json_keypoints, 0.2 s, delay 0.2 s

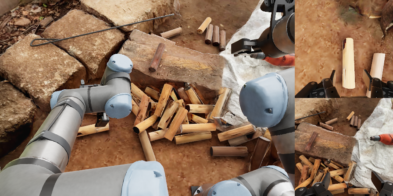R 377 -271 422, 47 0 -88, -1 -100 -1, 87. L 316 230 96, -20 40 -90, 96 28 -9, 61. Camera -35 36 903, 48 -1 -88, -1 -100 1
{"right": {"points": [321.0, -270.7, 528.4, 377.9, -216.9, 422.8, 376.4, -324.3, 421.9]}, "left": {"points": [340.2, 182.2, 203.4, 354.6, 241.1, 92.2, 277.1, 218.5, 99.7]}}

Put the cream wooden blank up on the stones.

{"left": {"points": [332.8, 200.8, 158.1, 347.7, 259.6, 46.8, 269.6, 237.1, 54.4]}}
